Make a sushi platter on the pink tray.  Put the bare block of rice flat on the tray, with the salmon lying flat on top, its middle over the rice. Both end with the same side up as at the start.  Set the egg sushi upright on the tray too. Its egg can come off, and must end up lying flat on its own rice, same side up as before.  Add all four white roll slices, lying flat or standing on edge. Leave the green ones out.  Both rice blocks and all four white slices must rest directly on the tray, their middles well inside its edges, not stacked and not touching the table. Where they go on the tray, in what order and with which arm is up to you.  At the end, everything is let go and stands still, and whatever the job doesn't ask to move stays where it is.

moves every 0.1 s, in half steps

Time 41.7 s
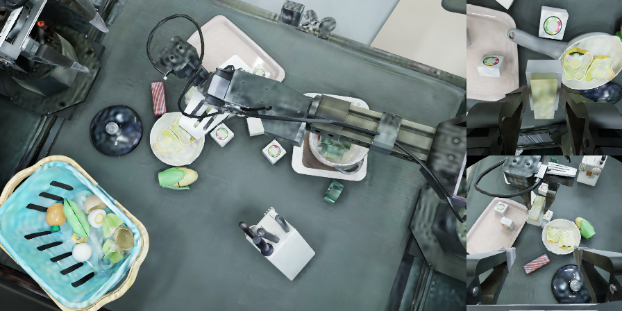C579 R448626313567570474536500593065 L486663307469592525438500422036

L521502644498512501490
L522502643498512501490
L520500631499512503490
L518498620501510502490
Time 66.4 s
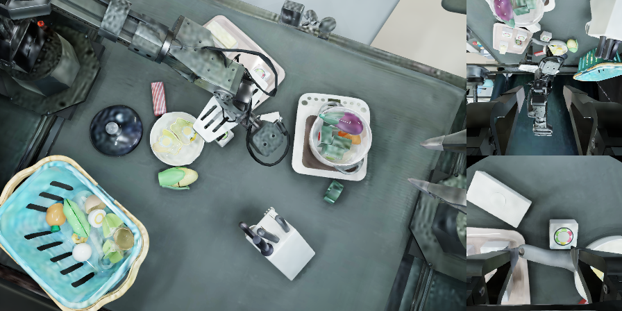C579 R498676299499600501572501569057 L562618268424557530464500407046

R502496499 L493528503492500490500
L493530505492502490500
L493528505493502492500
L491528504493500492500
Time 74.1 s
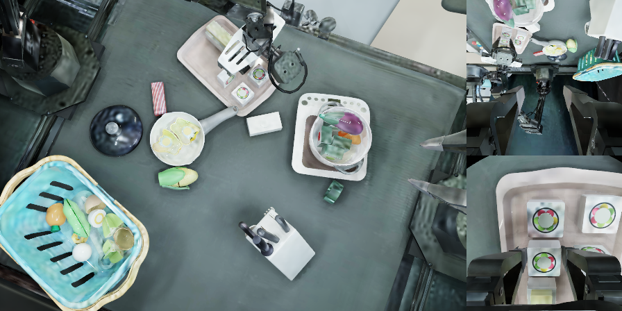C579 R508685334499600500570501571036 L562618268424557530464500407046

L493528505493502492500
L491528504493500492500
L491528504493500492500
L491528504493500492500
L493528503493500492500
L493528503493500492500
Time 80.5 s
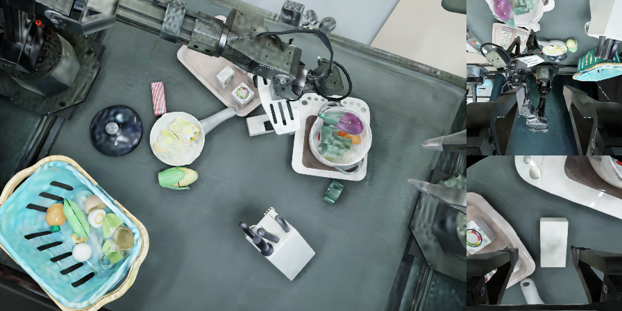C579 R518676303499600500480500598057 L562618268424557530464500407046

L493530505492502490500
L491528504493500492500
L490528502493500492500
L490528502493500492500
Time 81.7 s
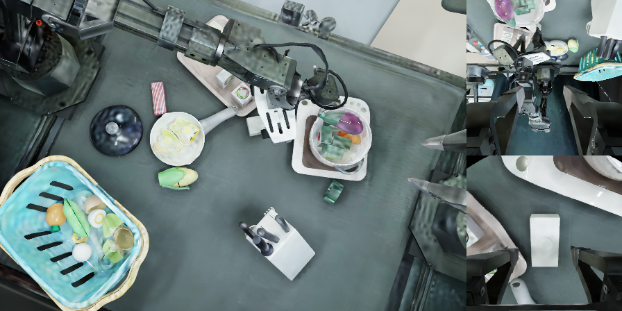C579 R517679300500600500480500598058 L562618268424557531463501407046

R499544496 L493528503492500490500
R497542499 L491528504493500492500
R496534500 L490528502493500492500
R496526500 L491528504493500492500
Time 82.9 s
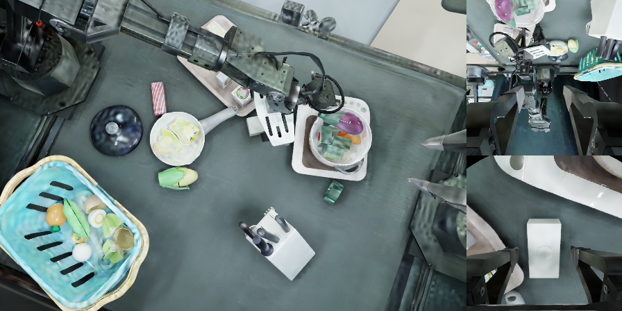C579 R517684300500600500480500598058 L562618268424557530463500407046

R496512500 L490528502493500492500
R497508499 L491528504493500492500
L491528505493500492500
L493528503493500492500
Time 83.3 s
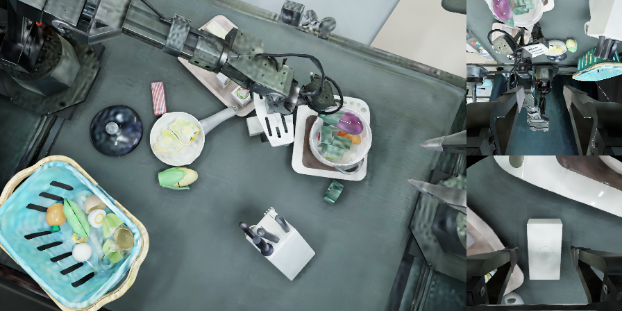C579 R517685300500600500480500598058 L562618267423557530464500407046

L493528505492502490500
L493530505492502490500
L491528504493500492500
L490528502493500492500
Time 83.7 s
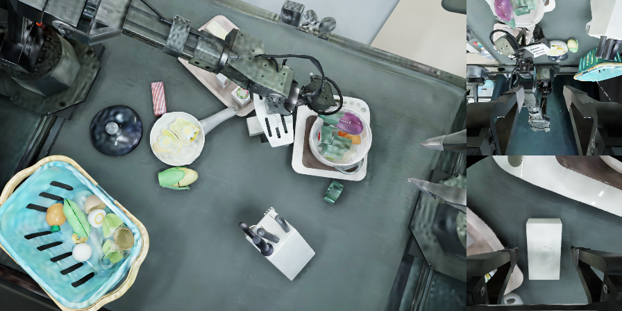C579 R517685299499600500480500598058 L562618268424557530463500407046

L491528504493500492500
L492528501493500492500
R500498500500500500460 L492530501492500490500
R500498500500500500460 L493530503492500490500
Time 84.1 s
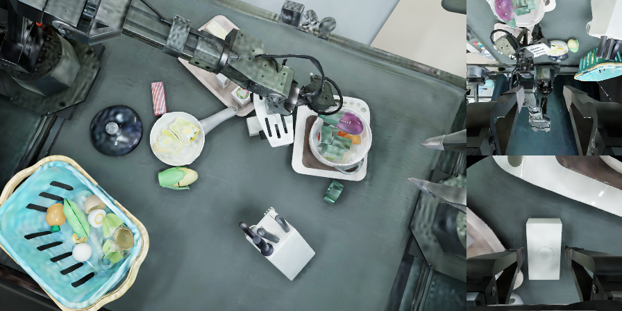C579 R517685299499600500480500598045 L562618268424557531463500407046

R500498500500500500460 L490528502493498492500
R502498499500500500464 L491528504493500492500
R502498499500500500464 L493528505492500490500
R502498499500500500464 L493530505494500489500
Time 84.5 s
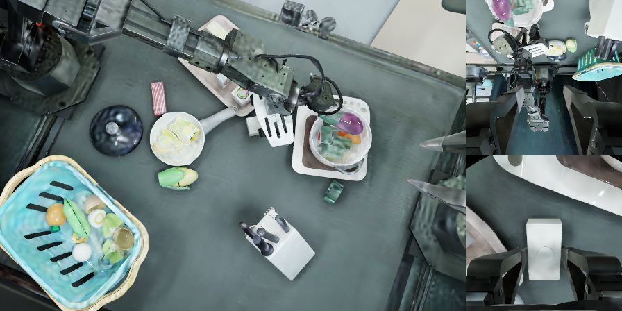C579 R517685299499600500480499598036 L562618267424557530464500407046

R502484499 L493530505492502490500
R502468499 L491528505493502492500
R504434499 L491526504493500492500
R507402497 L491528504493500492500
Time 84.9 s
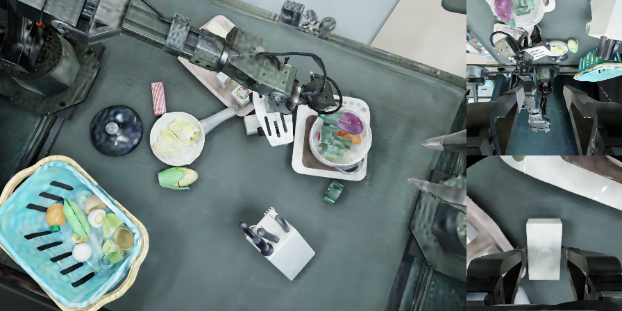C579 R516682300496600501480498598036 L562618268424557530463500407046

R505390502497504493490 L491528504493500492500
R499394509497508493490 L491528504493500492500
R476424539497530493490 L491528504493500492500
R455452568498548494490 L493528503492500490500
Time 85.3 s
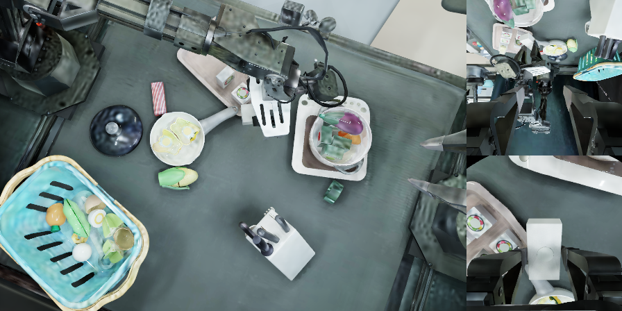C579 R512669302497600501494499600036 L562618268424557530463500407046

R427472605498566494490 L493528505494500489500
R409482627499578496490 L493528505495500491500
R400488632499582496490 L491528504493500492500
R398490631499582498490 L491528504493500492500
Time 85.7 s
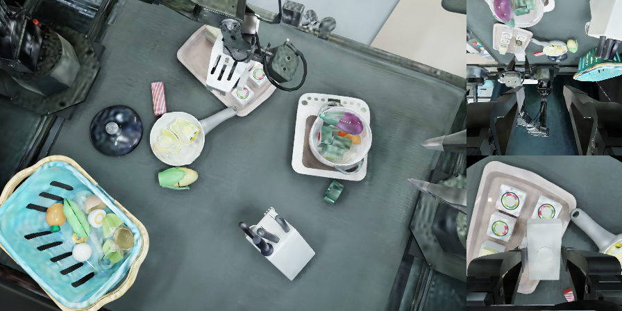C579 R499667320498600500538500592036 L562618268424557530463500407046

R415492607499568498490 L491528504493500492500
R430496586499554498490 L493528505493500492500
R457512551499530498490 L493528505495500491500
R476526526499514498490 L493530505494502489500
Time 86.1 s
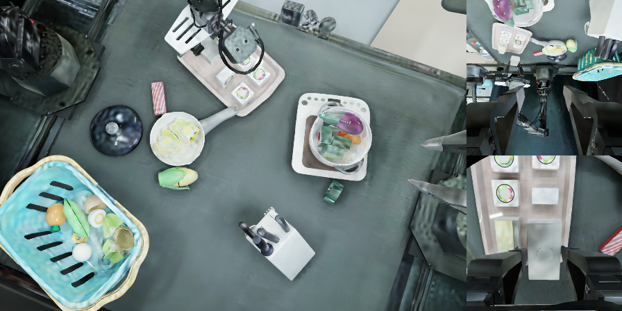C579 R485667336499600501570500572036 L562618268424557530464500407046

R490548512 L493530505492502490500
R497560508 L490528502493500492500
R497570508 L491528504493500492500
R494570507 L491528504493500492500
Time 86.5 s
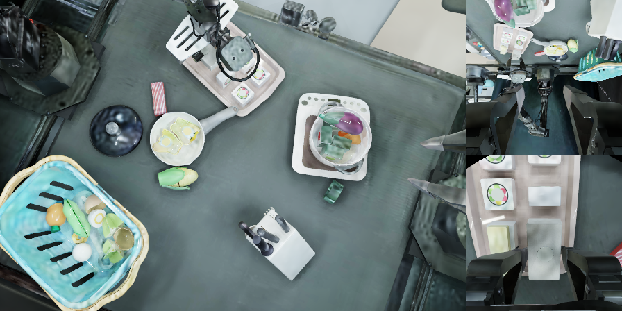C579 R485675336501600501571499570036 L562618268424557530463500407046

R494560507 L491528504493500492500
R494552507 L491528504493500492500
R494540507 L493528503493500492500
R493530505 L493528505494500489500
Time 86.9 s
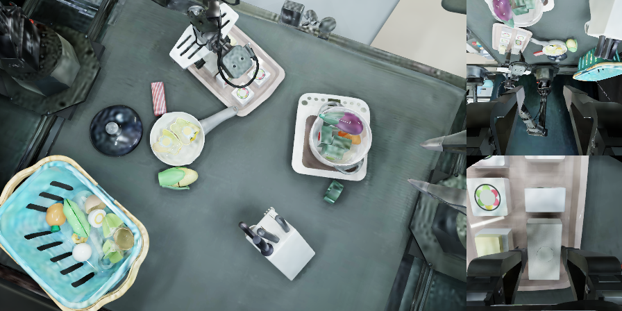C579 R486683336501600501571499570036 L562618267424557530464500407046

R493514505 L493528505495500491500
R493504505 L493528505493500492500
R493502505 L493528505493500492500
R496502506 L493530505492502490500
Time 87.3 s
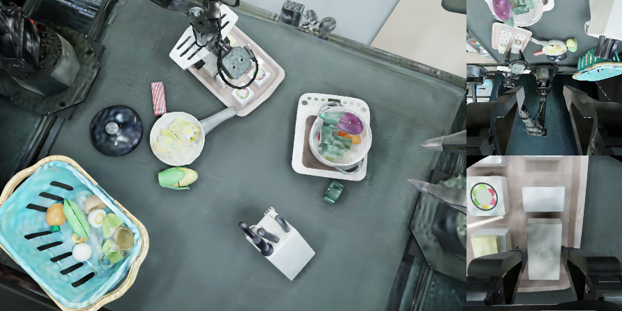C579 R485684336500600501571500570036 L562618268423557530464500407046

R496502506 L493530505492502490500
R496502506 L493530503492500490500
R498502505 L492528501493500492500
R498502505 L491528504493500492500
R498502505 L493528503492500490500
R496502506 L493528503492500490500
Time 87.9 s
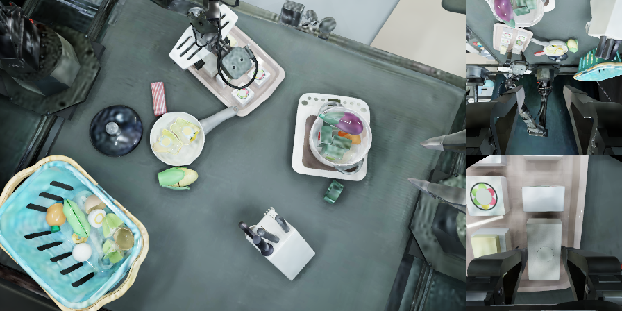C579 R485684336500600501571500570036 L562618268424557530463500407046

R496502506 L491528504493500492500
R498502505 L491528504493500492500
R497502503 L491528504493500492500
R497502503 L491528504495500491500
R497502503 L491528504495500491500
R497502503 L492528501493500492500
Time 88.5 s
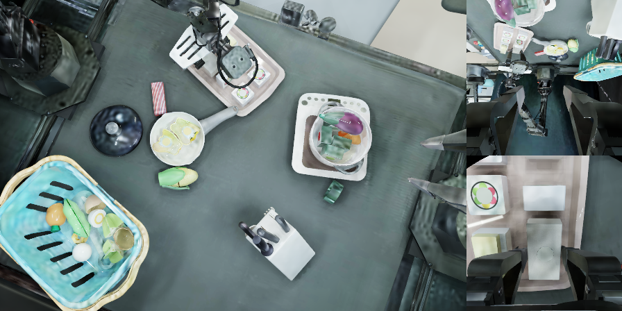C579 R485684336500600501571500570036 L562618268424557531463501407046

R497502503 L493530503492500490500
R497502503 L493530503492500490500
R497502503498498501514 L493528503493500492500
R497502503498498501511 L491528504493500492500
R497502503501500502509 L493528503492500490500
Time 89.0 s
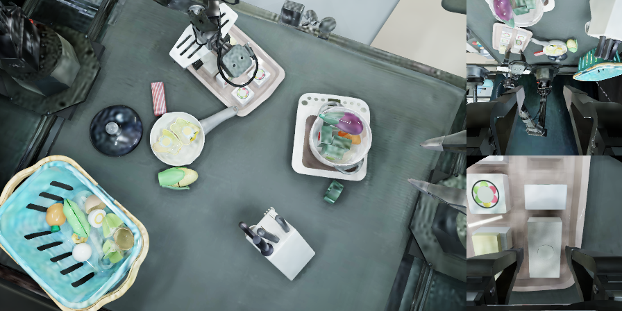C579 R485684337500600500571500571045 L562618267424557530464500407046

L493528505492500490500
L493528505493500492500
L491528505493502492500
R499488498 L491528505493502492500
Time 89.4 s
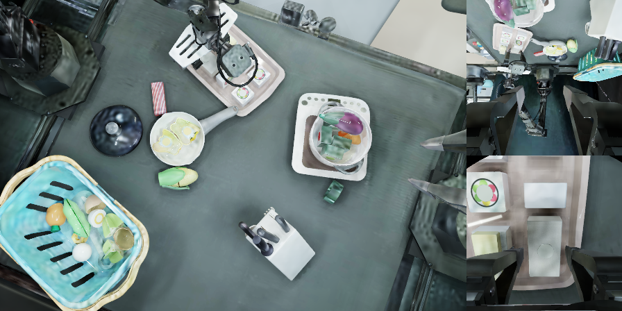C579 R484684337499600500571500570045 L562618268424557530464500407046

R500474500 L491528505493500492500
R499446498 L493528503492500490500
R505420496 L493528503492500490500
R478424481498518494500 L493528505492502490500
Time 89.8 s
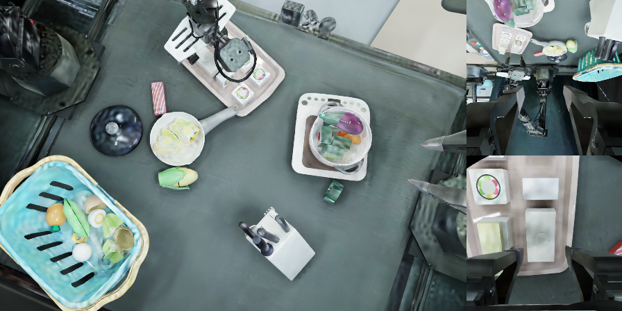C579 R483678337497600500571502570045 L562618267424557530464500407046

R452438465498532494500 L491530505493502492500
R410466438499554498500 L491528504493500492500
R382486421500566500500 L491528504493500492500
R372496418500570500500 L492528501492500490500
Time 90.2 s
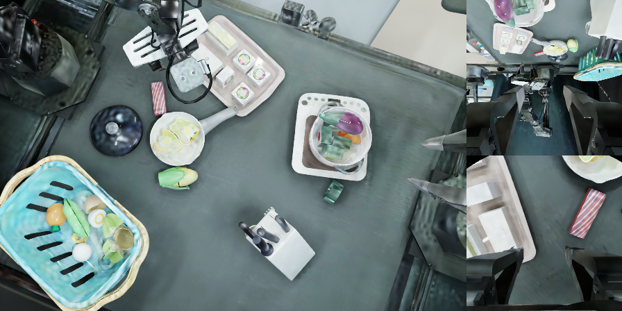C579 R470670328499600500588501548045 L562618268424557530463500407046

R375502424500568500500 L493528503492500490500
R408516445500550500500 L490530502493500492500
R437530464500534500500 L491528504493500492500
R468538484501516502500 L491528504493500492500
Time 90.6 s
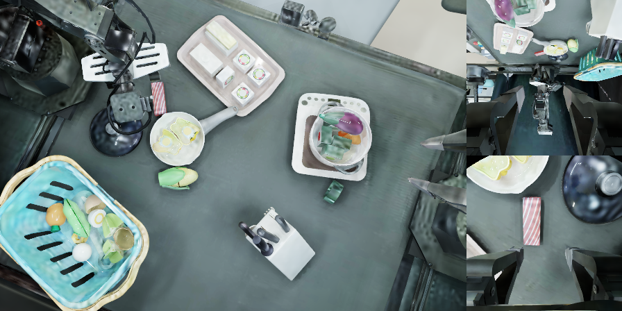C579 R452672317500600500599500516045 L562618268424557530463500407046

R486534492501508502500 L492528501492500490500
R493524498 L493530503492500490500
R495516498 L491528504493500492500
R495510498 L490528502493500492500
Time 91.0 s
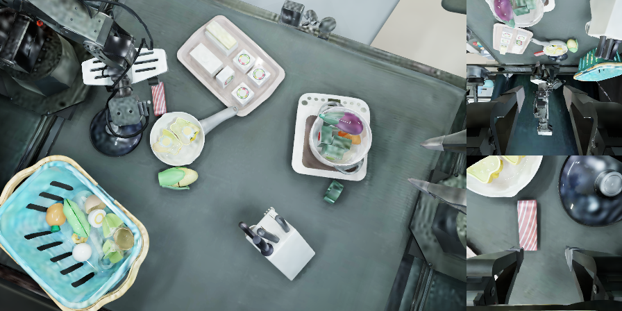C579 R452675317501600500599499514045 L562618268424557530463500407046

R495508498 L493528503493500492500
R495508498 L493528503492500490500
R495508498 L493528503492500490500
R495508498 L493530503492500490500
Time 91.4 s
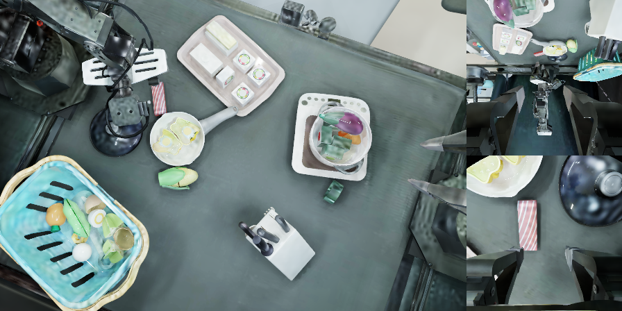C579 R452675317501600500599499514045 L562618267424557530463500407046

R495508498 L491528505495500491500
R495508498 L491528505495500491500
R495508498 L491528505495500491500
R495508498 L493528505493500492500
R495508498 L493528505493500492500
R496506500 L493530505492502490500
R497504499 L493530505492502490500
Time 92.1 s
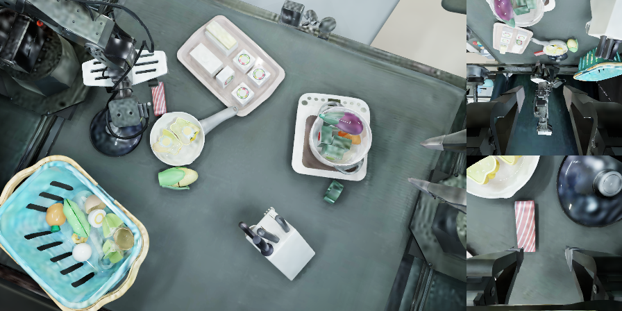C579 R451676317499600500599500513046 L562618268424557530463500407046

L493530503492500490500
L492528501493500492500
L490528502493500492500
L493528503492500490500
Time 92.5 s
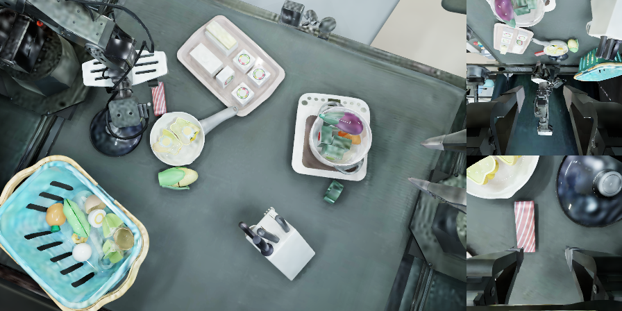C579 R451676317499600501599501513046 L562618268424557530463500407046

L493528503493500492500
L493528503493500492500
L491528504493500492500
L491528504495500491500
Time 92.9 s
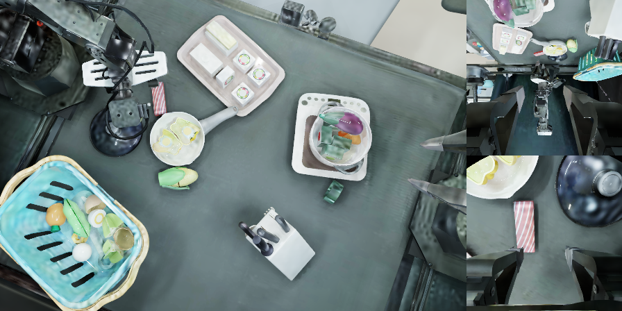C579 R451676317499600501599501513046 L562618268424557530463500407046

L491528504495500491500
L493528503492500490500
L493528503492500490500
L493530503492500490500
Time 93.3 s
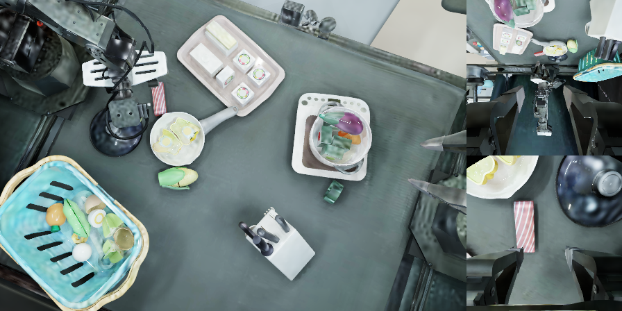C579 R451676317499600501599501513046 L562618267424557530464500407046

L491528504493500492500
L491526504493500492500
R508500499 L491528504493500492500
R517500494 L491528504493500492500
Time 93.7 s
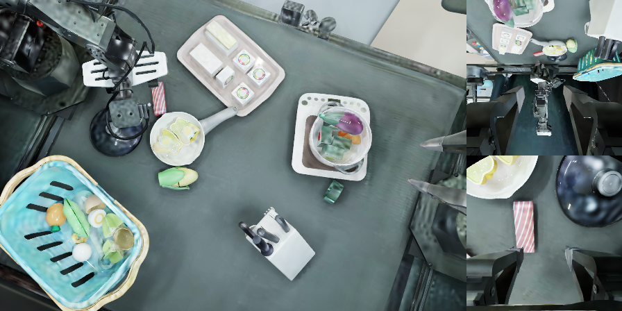C579 R451676317498600501599502513046 L562618267424557530464500407046

R532504490 L491528505493500492500
R546504485 L493528505493500492500
R540516487 L493530505492502490500
R530528489 L493530505492502490500
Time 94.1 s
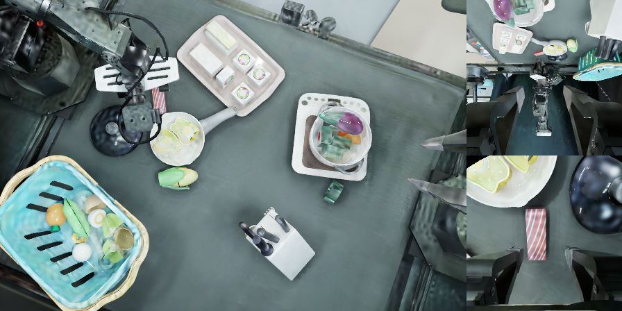C579 R456679315498600501599502513046 L562618268424557530464500407046

R521536492 L493528505493500492500
R515538494 L491528504493500492500
R506534498 L493528503492502490500
R502528499 L493530505492502490500
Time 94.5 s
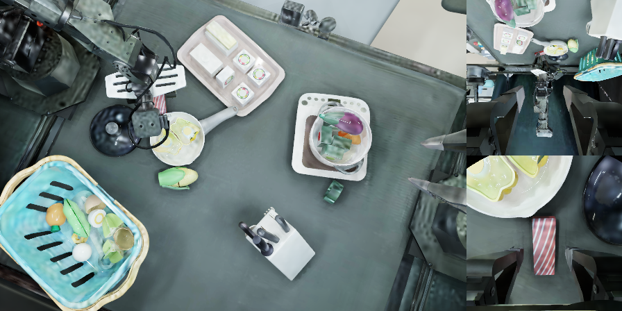C579 R458686314499600501599501513046 L562618268424557530463500407046

R500518500 L491528504493500492500
R500510500 L491528504493500492500
R500504500 L493528503493500492500
L493528503493500492500
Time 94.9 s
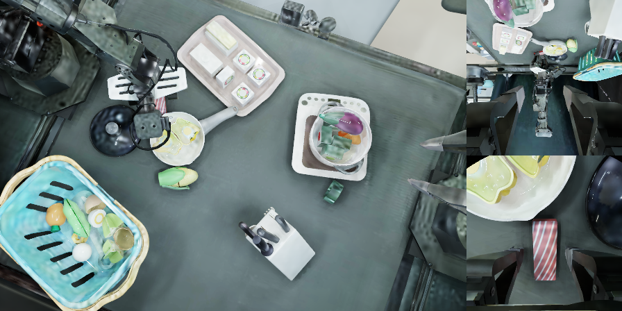C579 R458687314499600501599501513046 L562618267424557530463500407046

L493528503495500491500
L493528505494500489500
L493528505493500492500
L493530503492500490500
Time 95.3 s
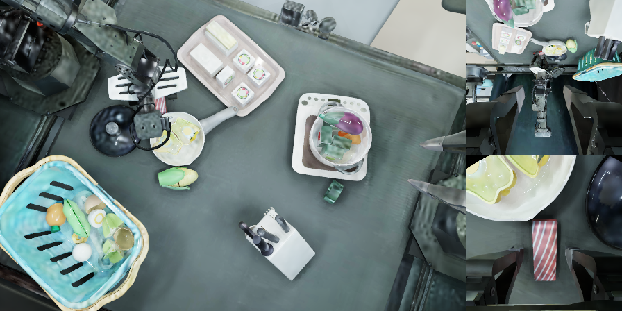C579 R458688314499600501599501513046 L562618267424557530464500407046

L491528505493502492500
L493528505493500492500
L491528504493500492500
L493530503492500490500
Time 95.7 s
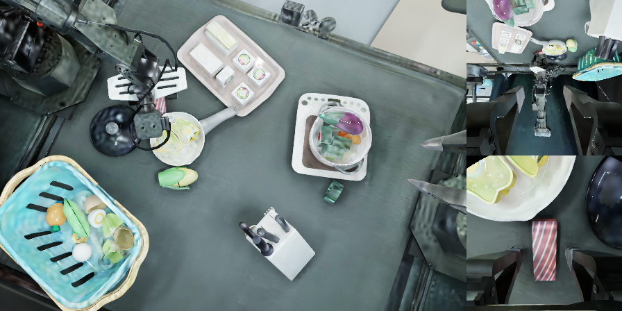C579 R458688314499600501599501513046 L562618267423557530464500407046

L493530505492502490500
L493528505492502490500
L491528504493500492500
L490528502493500492500
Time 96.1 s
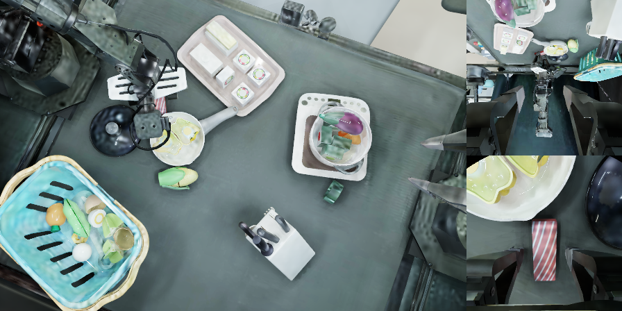C579 R458688314499600501599501513046 L562618268424557530463500407046

L490528502493500492500
L492528501493500492500
L492528501493500492500
L492528501492500490500
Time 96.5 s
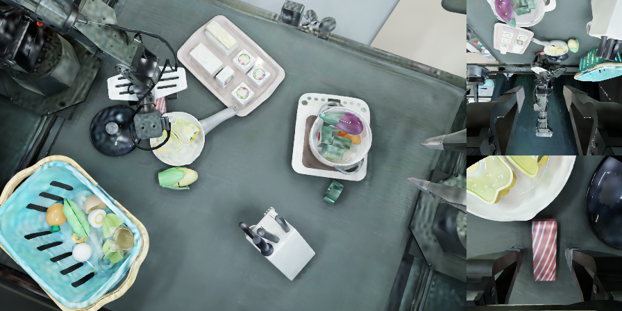C579 R458688314499600501599501513046 L562618268424557531463501407046

R500500500500500500460 L492528501493500492500
R498500501500500500460 L492530501492498490500
R500500500500500500468 L490528502493500492500
R500500500500500500476 L491528504493500492500
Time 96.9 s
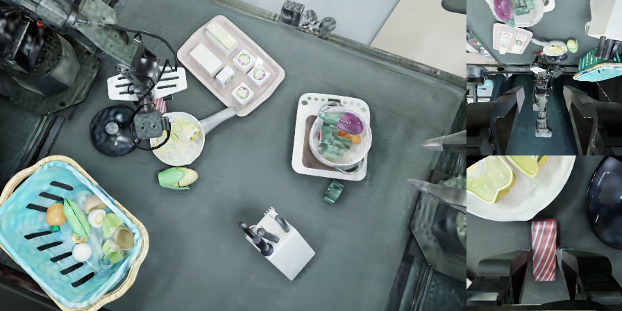C579 R458688314499600501599501513025 L562618268424557530463501407046

R500500500499500498476 L491528505493500492500
R500500500500500500476 L493528503493500492500
R500484500 L493530505492502490500
R500468500 L493530505492502490500
